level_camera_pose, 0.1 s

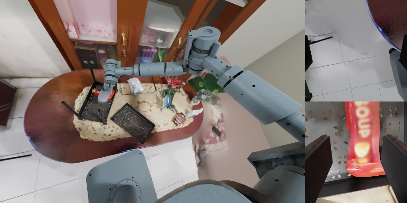R -129 682 342, -22 94 24, 22 -20 96, 48. L -603 449 37, 4 98 19, 100 -5 6, 87. Base. Head -27 68. Camera 785, 27 86 43, 96 -30 0
R468671336478594524522480596048 L349612259504598519600495506087 B500500500 E500500

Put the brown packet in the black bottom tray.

R473662332481595525530481593048
